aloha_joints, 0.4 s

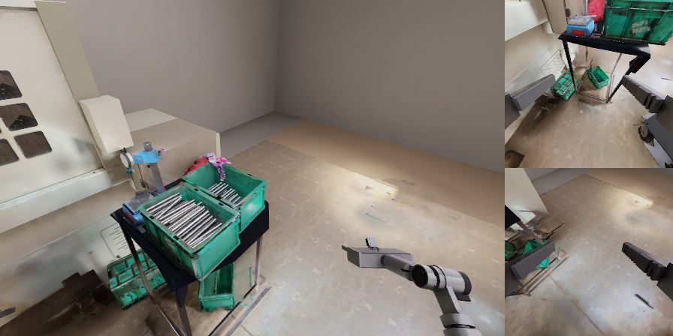R joints 114 -78 -85 -78 17 54 -8, 665 -388 -30, 76 2 -65, 0 -100 -4, 92. L joints -86 -67 20 -106 -77 107 58, 411 617 102, 76 -37 -53, -43 -90 1, 92. Torso joints 536. Base. Head 0 32. Camera 135 -1 653, 85 0 -53, 0 -100 -1
[-1.498, -1.171, 0.352, -1.852, -1.337, 1.866, 1.008, 1.00, 1.984, -1.365, -1.483, -1.362, 0.305, 0.940, -0.141, 1.00, 0.536, 0.000, 0.000, 0.000, 0.000, 0.556]

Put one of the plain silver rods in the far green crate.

[-1.498, -1.171, 0.352, -1.851, -1.336, 1.867, 1.008, 1.00, 1.984, -1.365, -1.483, -1.362, 0.305, 0.940, -0.141, 1.00, 0.536, 0.020, 0.001, -0.031, 0.000, 0.556]
